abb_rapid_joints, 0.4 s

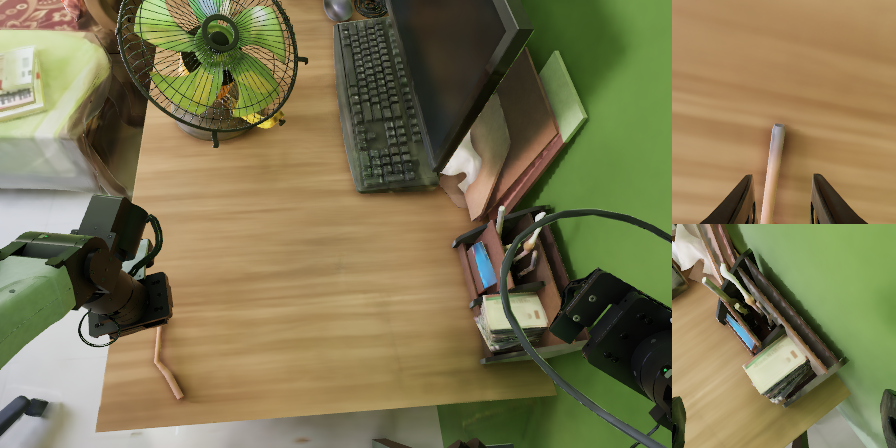R joints -46 51 75 -77 -12 -6, 159 -349 296, 56 -29 -78, -57 -82 -10, 98. L joints -9 91 54 -53 0 -22, 251 191 47, -1 1 -100, 22 -98 -1, 29. Camera 95 -61 675, 43 -6 -90, -7 -100 3
T_ROB_R: MoveAbsJ [-46.3,50.7,75.2,-77.2,-11.7,-5.6], vmax, fine, tool0;
T_ROB_R: g_MoveTo 98.1;
T_ROB_L: MoveAbsJ [-9.2,91.0,53.7,-53.2,-0.2,-21.5], vmax, fine, tool0;
T_ROB_L: g_MoveTo 29.1;

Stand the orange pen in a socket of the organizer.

T_ROB_R: g_MoveTo 98.2;
T_ROB_L: MoveAbsJ [-9.0,92.8,50.4,-48.7,-0.2,-21.7], vmax, fine, tool0;
